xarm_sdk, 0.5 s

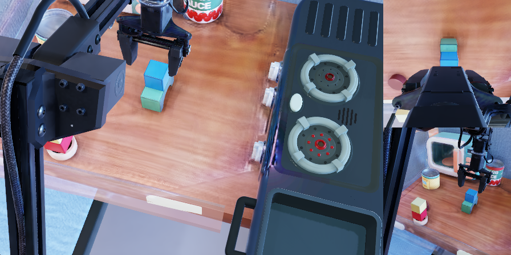R 377 18 85, -24 0 -97, -2 -100 0, 56. Camera 8 -146 611, 47 14 -87, 28 -96 0
arm.set_servo_cartesian([377.3, 18.1, 85.1, 179.7, 14.1, -1.1])
arm.set_gripper_position(850)

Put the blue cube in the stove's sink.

arm.set_servo_cartesian([379.6, 14.9, 57.6, 180.0, 13.4, -1.5])
arm.set_gripper_position(787)
